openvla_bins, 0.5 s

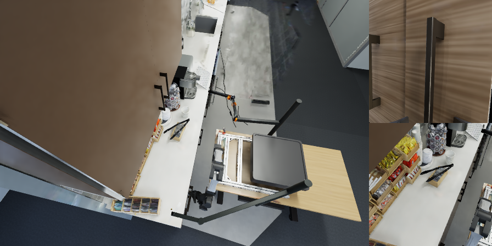R 64 633 1530, -82 36 44, -57 -52 -63, 66. Camera 1719, 0 -54 -84

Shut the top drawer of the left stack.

128 128 128 128 128 128 230
